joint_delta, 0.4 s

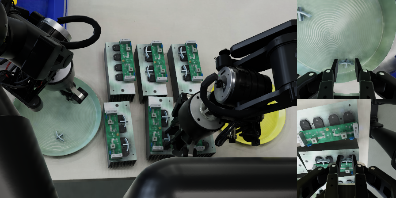R joints 103 6 -34 93 110 -29 5, 248 0 72, 1 17 -98, -100 9 0, 26. L joints -84 21 44 -75 -119 23 0, 375 220 21, 14 -11 -98, 65 76 0, 34. Camera -4 201 850, 39 -18 -90, -6 -98 17

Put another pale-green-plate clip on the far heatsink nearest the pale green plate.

R490494506503493496510515 L501496500508502504507466
